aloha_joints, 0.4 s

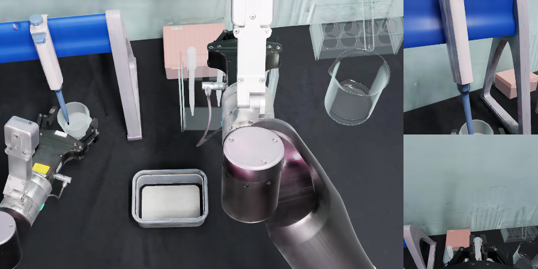R joints 44 2 -30 -105 62 57 -76, 582 -62 368, 94 -5 -34, -5 -100 0, 8. L joints -35 37 56 -68 -52 -8 2, 622 207 64, 91 -34 -25, -35 -94 -1, 65. Camera 85 10 1064, 45 -2 -89, -4 -100 0
[-0.615, 0.649, 0.974, -1.186, -0.915, -0.135, 0.029, 0.94, 0.776, 0.035, -0.530, -1.840, 1.076, 0.998, -1.333, 0.12]

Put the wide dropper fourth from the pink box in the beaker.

[-0.484, 0.831, 0.952, -1.438, -0.947, -0.149, 0.103, 0.97, 0.785, 0.055, -0.545, -1.843, 1.114, 0.977, -1.352, 0.06]
